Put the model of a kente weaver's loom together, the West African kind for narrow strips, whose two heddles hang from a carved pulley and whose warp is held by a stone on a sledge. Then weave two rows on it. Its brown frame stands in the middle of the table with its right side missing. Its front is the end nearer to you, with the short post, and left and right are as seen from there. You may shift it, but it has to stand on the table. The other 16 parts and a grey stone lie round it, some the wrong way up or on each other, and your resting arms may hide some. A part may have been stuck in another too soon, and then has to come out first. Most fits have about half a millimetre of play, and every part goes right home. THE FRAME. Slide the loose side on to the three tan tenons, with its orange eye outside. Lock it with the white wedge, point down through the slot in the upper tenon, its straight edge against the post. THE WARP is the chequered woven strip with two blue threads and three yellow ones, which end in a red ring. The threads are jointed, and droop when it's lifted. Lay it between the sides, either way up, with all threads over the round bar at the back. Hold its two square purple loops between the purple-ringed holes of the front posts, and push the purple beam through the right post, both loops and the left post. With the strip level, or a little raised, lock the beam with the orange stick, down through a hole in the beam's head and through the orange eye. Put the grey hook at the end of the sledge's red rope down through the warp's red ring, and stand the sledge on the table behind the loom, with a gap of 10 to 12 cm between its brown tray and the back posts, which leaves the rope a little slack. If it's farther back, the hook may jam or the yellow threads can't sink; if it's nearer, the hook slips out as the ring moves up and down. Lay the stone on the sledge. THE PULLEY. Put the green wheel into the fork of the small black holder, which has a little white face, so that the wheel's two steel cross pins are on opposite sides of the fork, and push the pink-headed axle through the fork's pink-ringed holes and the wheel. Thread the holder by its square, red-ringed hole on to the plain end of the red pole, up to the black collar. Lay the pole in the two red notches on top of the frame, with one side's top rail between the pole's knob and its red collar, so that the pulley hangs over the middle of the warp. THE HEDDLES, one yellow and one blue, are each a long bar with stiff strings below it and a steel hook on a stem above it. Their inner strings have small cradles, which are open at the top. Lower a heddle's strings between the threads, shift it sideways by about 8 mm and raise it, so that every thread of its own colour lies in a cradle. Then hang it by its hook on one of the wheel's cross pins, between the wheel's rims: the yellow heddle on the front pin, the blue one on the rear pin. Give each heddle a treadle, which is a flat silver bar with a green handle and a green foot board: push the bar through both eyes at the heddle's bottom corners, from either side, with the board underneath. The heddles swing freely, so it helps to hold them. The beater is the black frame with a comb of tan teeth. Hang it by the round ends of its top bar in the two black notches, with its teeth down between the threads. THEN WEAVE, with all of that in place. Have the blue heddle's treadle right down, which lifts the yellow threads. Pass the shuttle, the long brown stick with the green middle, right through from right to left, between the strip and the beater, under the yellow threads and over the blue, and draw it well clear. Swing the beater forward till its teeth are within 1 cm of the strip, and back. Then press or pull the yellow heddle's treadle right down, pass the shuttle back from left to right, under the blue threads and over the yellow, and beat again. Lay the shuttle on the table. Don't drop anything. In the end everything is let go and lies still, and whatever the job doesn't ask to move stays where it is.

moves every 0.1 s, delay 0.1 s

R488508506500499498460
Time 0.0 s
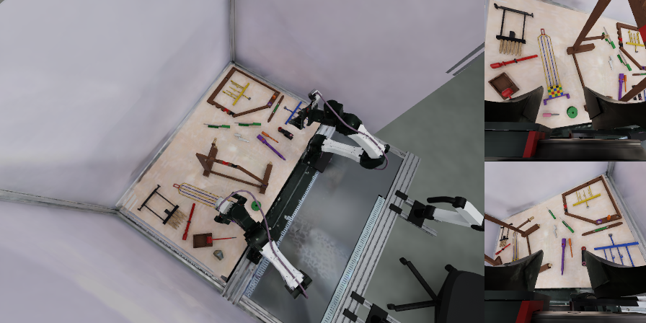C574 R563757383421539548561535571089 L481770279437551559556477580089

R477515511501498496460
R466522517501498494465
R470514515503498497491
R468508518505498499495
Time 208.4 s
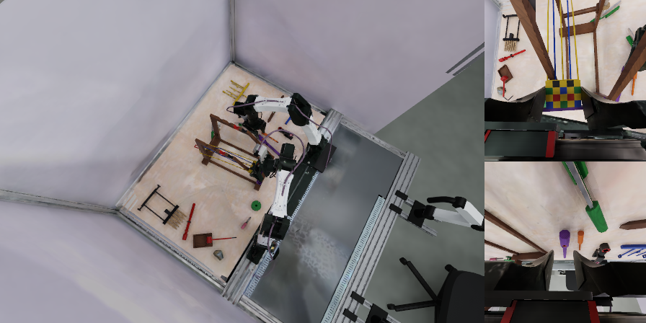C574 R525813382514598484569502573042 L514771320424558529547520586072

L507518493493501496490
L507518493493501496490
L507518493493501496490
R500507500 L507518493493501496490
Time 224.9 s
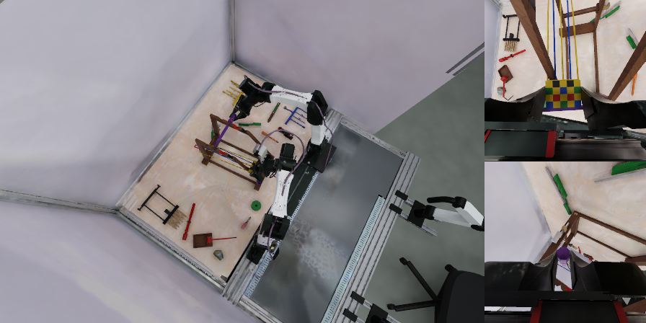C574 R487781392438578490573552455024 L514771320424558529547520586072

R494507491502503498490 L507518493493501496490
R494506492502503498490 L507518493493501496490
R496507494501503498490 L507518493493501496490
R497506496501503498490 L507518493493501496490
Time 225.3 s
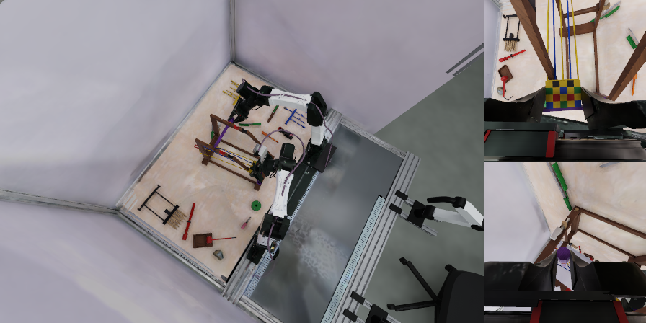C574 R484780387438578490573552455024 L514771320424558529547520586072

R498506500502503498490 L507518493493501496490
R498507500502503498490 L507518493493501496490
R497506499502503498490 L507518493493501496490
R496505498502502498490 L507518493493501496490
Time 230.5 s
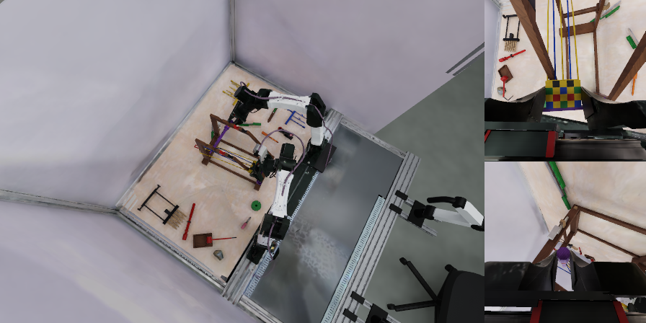C574 R483781384440580493573550454024 L514771320424558529547520586072

R499485500 L507518493493501496490
R500486500 L507518493493501496490
R501487500 L507518493493501496490
R501487500 L507518493493501496490
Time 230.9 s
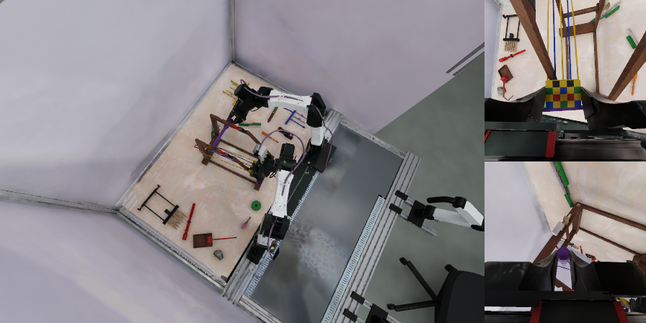C574 R482777385440579493573551454024 L514771320424558529547520586072

R501486499 L507518493493501496490
R500486500 L507518493493501496490
R500487499 L507518493493501496490
R500486499 L507518493493501496490
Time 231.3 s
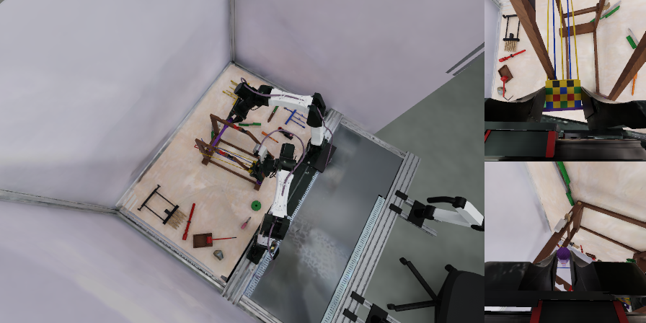C574 R483774385440580493573551454024 L514771320424558529547520586072

R500486499 L507518493493501496490
R500488498 L507518493493501496490
R500492498 L507517493493501496490
R499495498 L507518493493501496490
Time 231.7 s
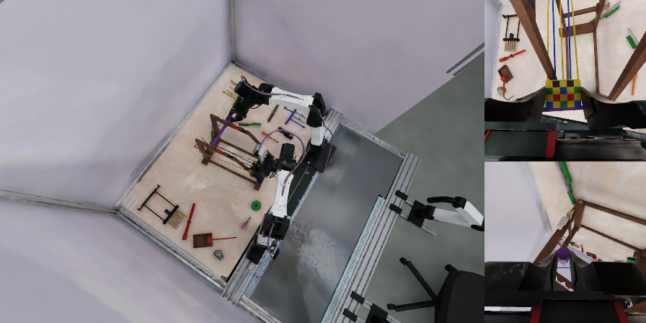C574 R483772385440580494573551454024 L514771320424558529547520586072

R499495498 L507518493493501496490
R499494498 L507518493493501496490
R499494498 L507518493493501496490
R499494498 L507518493493501496490
R498494498 L507518493493501496490
R498494498 L507518493493501496490
R498494498 L507518493493501496490
R498494498 L507518493493501496490
R498494498 L507518493493501496490
R499494498 L507518493493501496490
R499496498 L507518493493501496490
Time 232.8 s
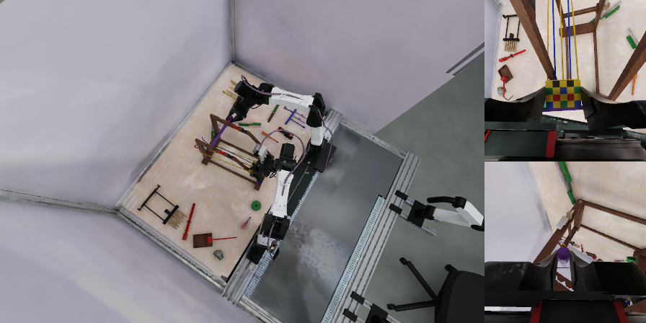C574 R483771385440580494573551454024 L514771320424558529547520586072

R499497498 L507518493493501496490
R499497498 L507518493493501496490
R499497498 L507518493493501496490
R499498498 L507518493493501496490
R500498498 L507517493493501496490
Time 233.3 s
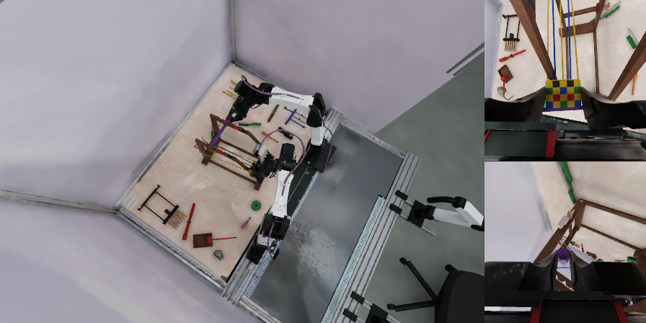C574 R483771385440580494573551454024 L514771320424558529547520586072

R500498498 L507518493493501496490
R500498498 L507518493493501496490
R500498498 L507518493493501496490
R500498498 L507518493493501496490
R500498498 L507518493493501496490
R500498498 L507517493493501496490
R500498498 L507518493493501496490
R500499498 L507518493493501496490
R500499498 L507518493493501496490
R500499498 L507518493493501496490
R500499498 L507518493493501496490
R500499498 L507518493493501496490
R500499498 L507518493493501496490
R500499498 L507518493493501496490
R500499498 L507518493493501496490
L507518493493501496490
L507518493493501496490
L507518493493501496490
L507517493493501496490
L507518493493501496490
R500498501 L505513495495501497490
R499496501 L503508497497501499490
R499495501 L501504499499501500490
R498493501 L499499501501500502490
R498491501 L498496502
R498490501 L497493504503500503490
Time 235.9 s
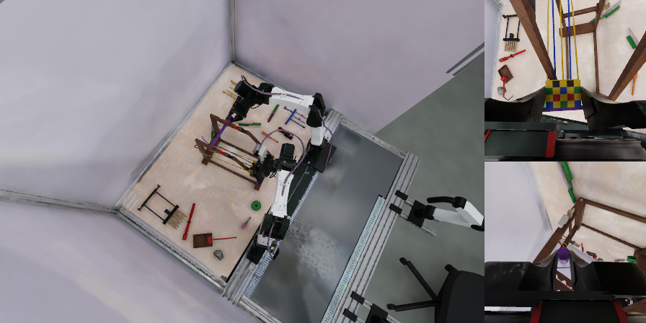C574 R483770385440579493573551454024 L514771320424558529547520586072

R498492501 L496491504503500503490
R499495501 L495489505503500503490
R498496501 L494487505503500503490
R498497501 L493485506503500503490
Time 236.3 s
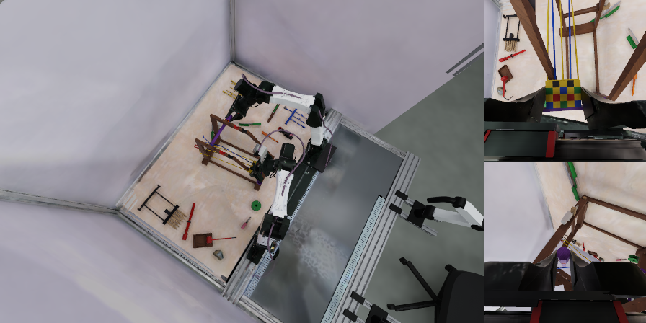C574 R482767385438578493572553454024 L514771320424558529547520586072

R498500501499500497490 L492483506503500503490
R499504501499500496490 L492481507503500503490
R500506501499500496490 L491479508504500504490
R500506501499500497490 L491477508504500504490
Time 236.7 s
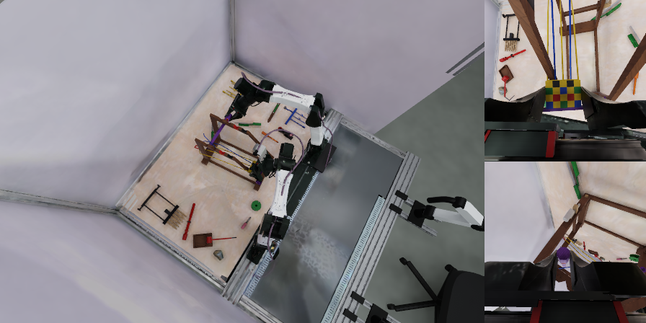C574 R482765385438578493572553454024 L513771320425559528548521585072

R500504501 L491477508505500505490
R500504501 L492478508506500505490
R500503500 L492478507506500505490
R500503500 L492478507506500505490
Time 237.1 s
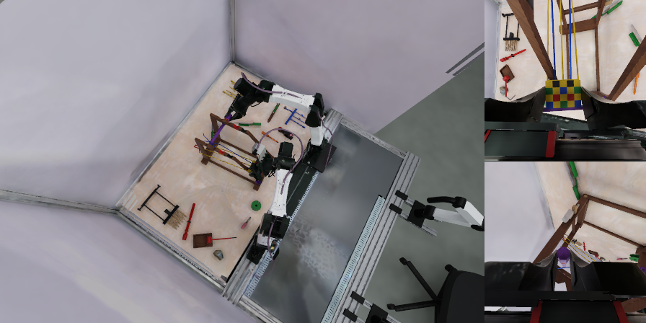C574 R482766385439579493572552454024 L513771320425561527548522585072

R500503500 L492478507506500505490
R500503500 L492478507506500505490
R500503500 L492478507506500505490
R500503500 L493478507507500505490
R500502500 L493478508507500506490
L493479507507500506490
L493479507507499506490
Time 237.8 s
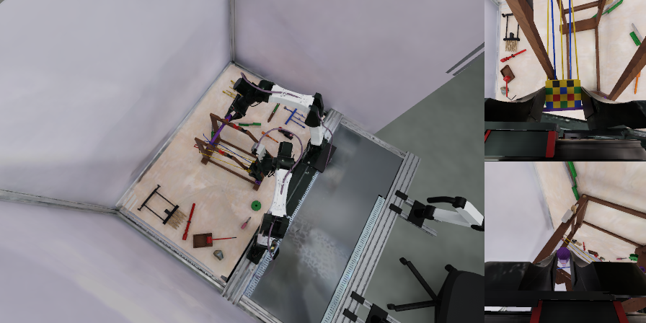C574 R482766385439579493572551453024 L512771320425561527549522585072

L494482507507499505490
L495485506507499504490
L496486505507500504490
L496489505507499503490
L497492504508499502490
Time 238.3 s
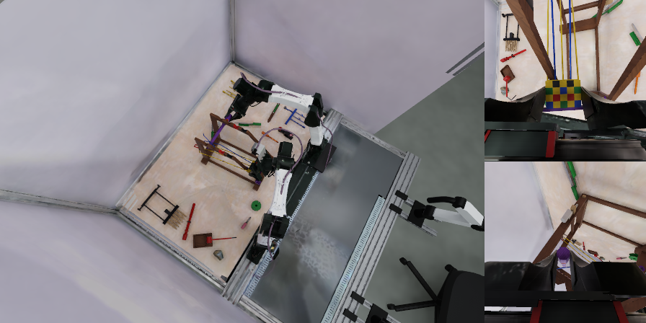C574 R482766385440580492573550453024 L512771320425561527549522585072

L498492504509499501490
L498493504510499501490
L498492505511498500490
L498491506512498499490
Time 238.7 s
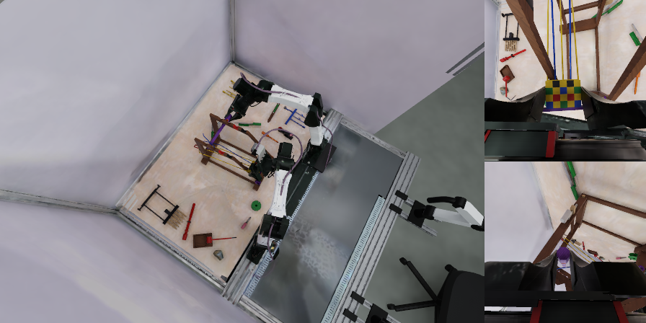C574 R482766385440580492573550453024 L512771320426561528549521585072

L499491506513498499490
L499491506514497498490
L499491507514497498490
R501500502 L500492506514497497490
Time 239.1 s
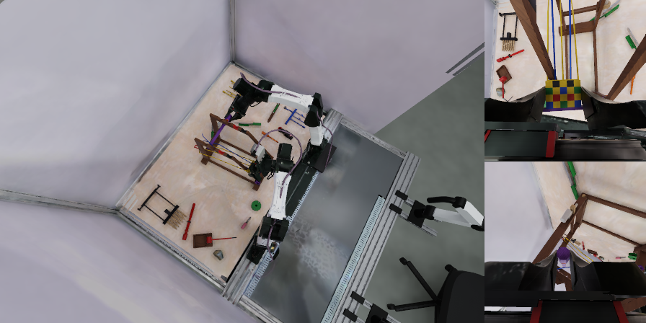C574 R482766384440580492573550454024 L512771320426560530549517586072

R500500502 L501494505512497498490
R500500502 L501495505511497498490
R500500502 L502495504510497498490
R500500502 L502496504509497498490
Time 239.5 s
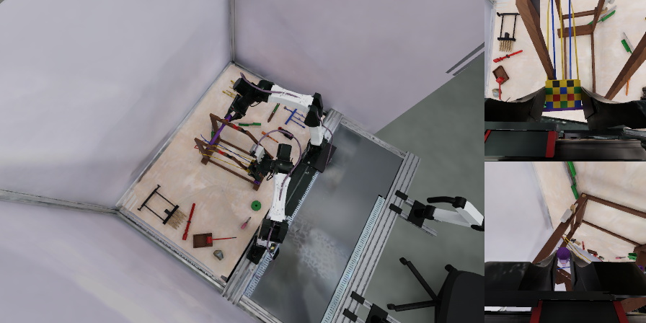C574 R482766384440579492573550454024 L511770321426559532549514586072

R500501502 L502496504509497498490
R501501502 L502496504509497498490
R501501502 L502496504509497498490
R501501502 L502496504509497498490
R500501502 L502496504509497498490
R500501502 L502496504508498498490
R500501502 L502497503506498499490
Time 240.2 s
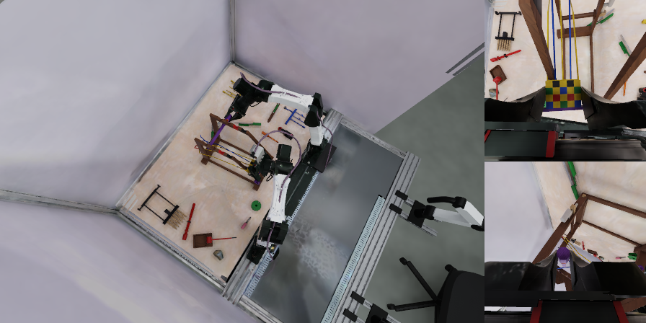C574 R482766384440579492573551454024 L511770321426559533548511587072

R500501502 L502497503505498499490
R501501502 L502498503504499499490
R501501502 L502498503504499500490
R500501502 L502498503504499500490
R500501502 L502497503504499500490
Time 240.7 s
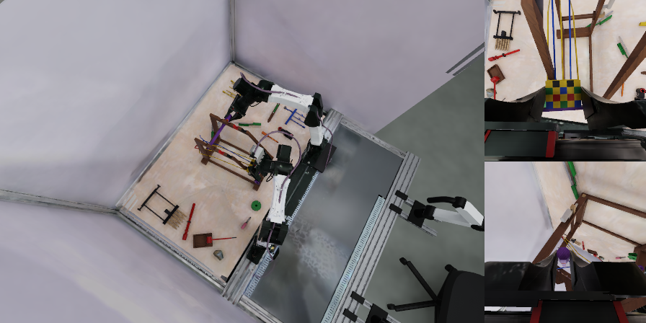C574 R482766384440579492573551454024 L511769321426559534548509587072

R501501502 L502498503503499499490
R500501502 L502498503503499500490
L502498503503499500490
R500501502 L502498503503499500490
R500501502 L502498502503499500490
R501501502 L502498502503499500490
R501501502 L502498502503499500490
R500501502 L502498502503499500490
L502498502503499500490
R501501502 L500497503503499500490
R501501502 L499496502503499500490
R500501502 L498495502503499500490
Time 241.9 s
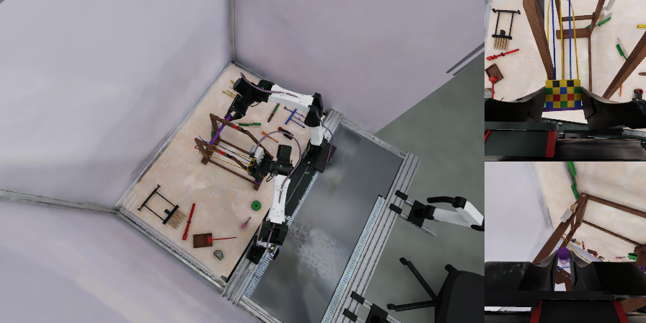C574 R482766384440579492573551454024 L511769321426558534547508588072

R500501502 L498494502503500500490
L498493503503500500490
L498492503503501500490
R500501502 L497493502
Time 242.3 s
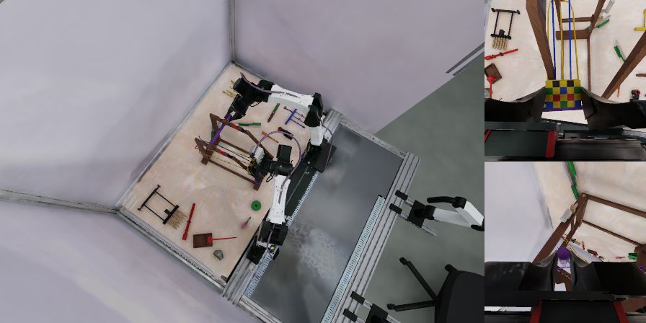C574 R482766384440579492573551454024 L511769322426558535546506588072

L497492502503501500490
L496491503503501500490
L496490503504502500490
L496490503504502500490
L496489503504501500490
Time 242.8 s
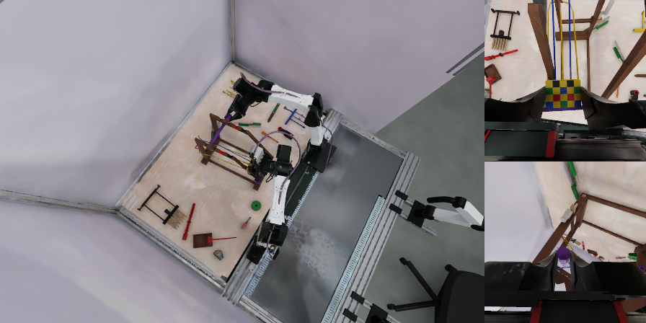C574 R482766385440579492573551454024 L511768322426557536547505588072

L496489503503501499490
L496489503503501499490
L496488503504501499490
L495487504504501499490
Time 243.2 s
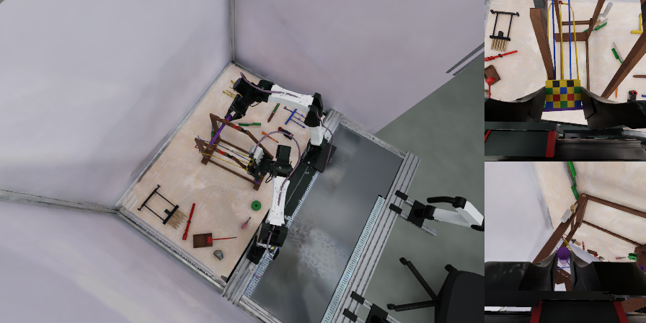C574 R482766385440580492573551454024 L510767322426557537547504588072

L495487503504502499490
L495487503504502499490
L495487503504501499490
L496489503504501499490
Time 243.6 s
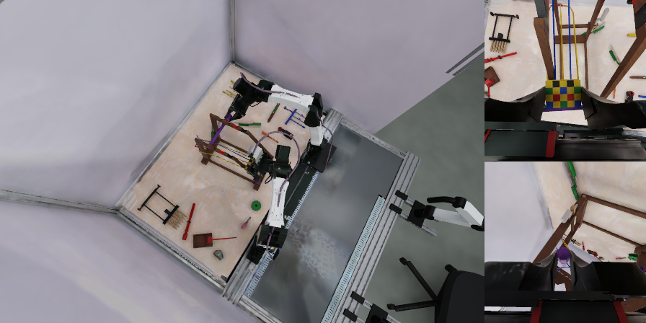C574 R482766385440580492573551454024 L510766323427556538548502588072

L496491503503501499490
L495491503503501499490
L495490503504501499490
L495490503504501499490
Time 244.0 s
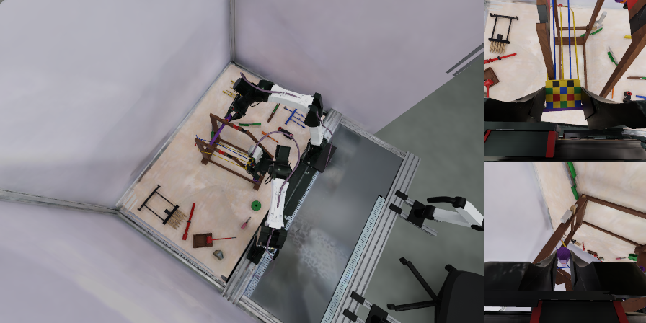C574 R482766385440580493573551454024 L509764323427555540548501588072

L495490504504501498490
L495492503503501498490
L495492503503501498490
L495492504503501498490
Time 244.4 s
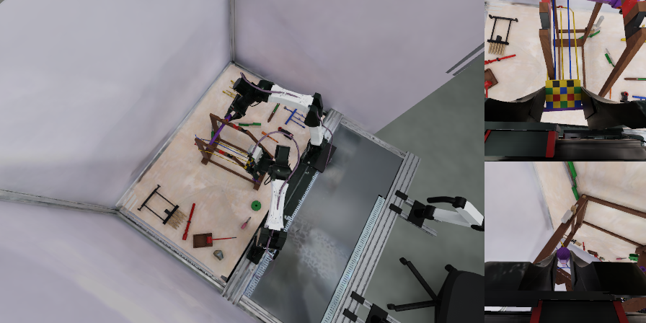C574 R481766385440579493573551454024 L509763323427554541548499588072

R501501498 L494492504503501498490
R502501498 L494491504503501498490
R502501498 L494491504503501498490
R503502498 L494491504503501498490
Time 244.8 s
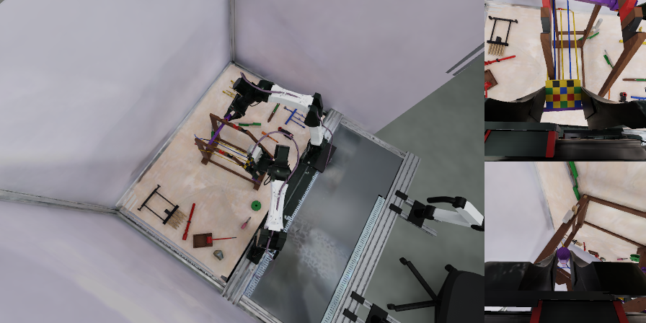C574 R481766385439579493572551453024 L508762324427554542548498587072

R503502498 L493490504503501498490
R503502497 L493490505503501498490
R504502497 L492489505502501497490
R504503497500498498490 L492489505502501497490
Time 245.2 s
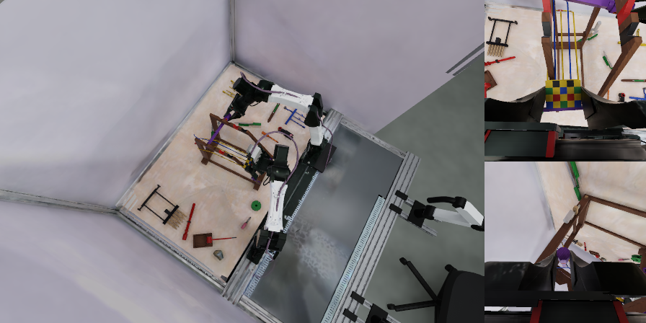C574 R481766386439579494571552453024 L508761324427553543549497587072

R504503497500498498490 L492488505502501497490
R505503496500497498490 L492487505502501498490
R505503496499497498490 L493487505502501498490
R506504496499497497490 L493489504
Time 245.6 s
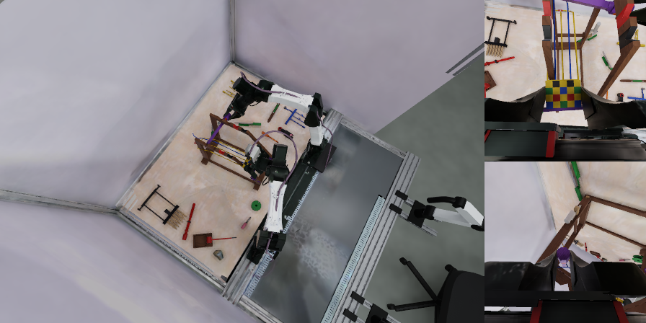C574 R480765386438578495571552452024 L507760324428554543549496587072

R506504495499497497490 L494490504
R506504495499497497490 L495491504
R506503495499497497490 L495491504
R506503495499497497490 L495491504
R506503495499497497490 L495491504
R506503495500497497490 L495491503
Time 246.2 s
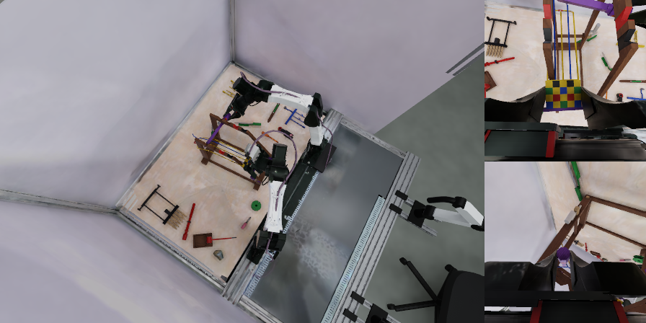C574 R480766386438578495570552452024 L506759325428554543549495587072

R506503495500497497490 L496493503
R506502494500496498490 L498496502
R507501494500496498490 L499498502
R507501493500496498490 L499498502
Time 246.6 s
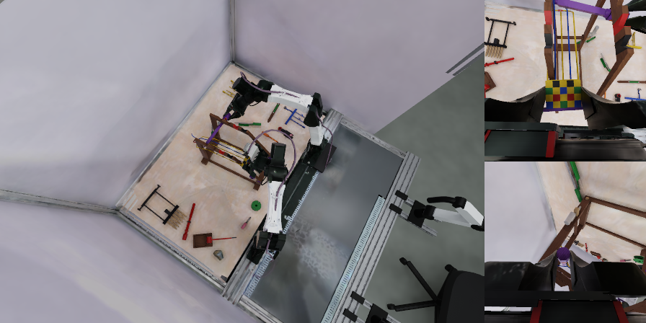C574 R480766387439579495570552452024 L505758325428554544549494587072

R507501493500496498490 L499498502
R507501494500496498490 L499498502
R507501494500496498490 L499498502
R507501493500496498490 L499498501
R507501493500496498490 L499498501
R507501493500496498490 L500498501
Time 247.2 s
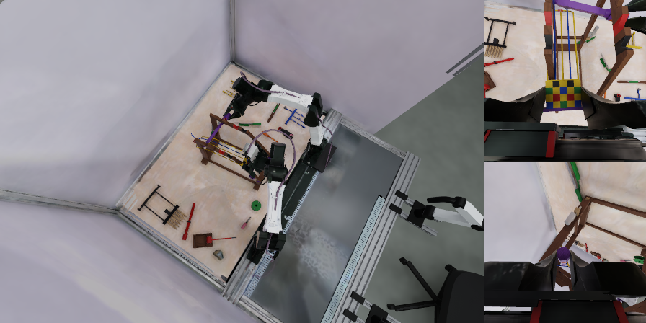C574 R480766387438579495570552452024 L505758325429555544549494587072

R507501493500496498490
R507502493499496498490
R507502493499496498490
R507502493500496498490
R507501493500496498490
R507501493500496498490
R507501493499496498490
R509502497500496498490
R510502501500496498490
R512502504500496498490
R513503505500496498490
R513503506499496498490
R514504507499497498490
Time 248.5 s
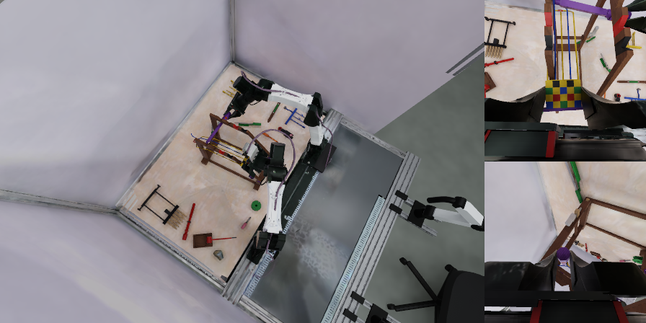C574 R481766388438578495570552452024 L505758325429555544549494587072

R513504507500497498490
R512504507500498498490
R512504509
R512505511
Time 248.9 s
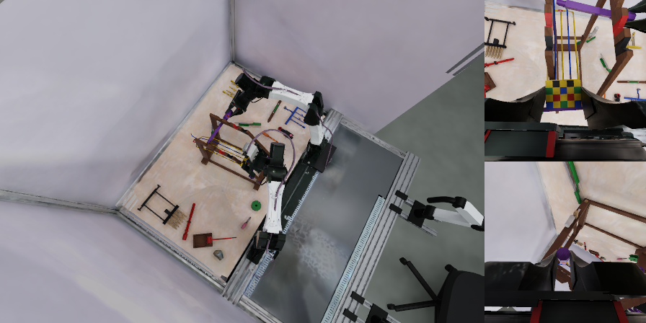C574 R483766391438578492571552453024 L505757325429555544549494587072

R512505512502500498490
R510504513
R509504513
R510504514
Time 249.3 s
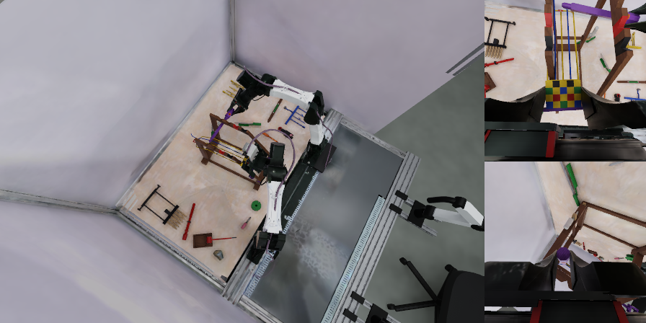C574 R485766394438578491572551453024 L505757325429555544549494587072

R510504515502502498490
R509504516502502498490
R509504516
R508503518
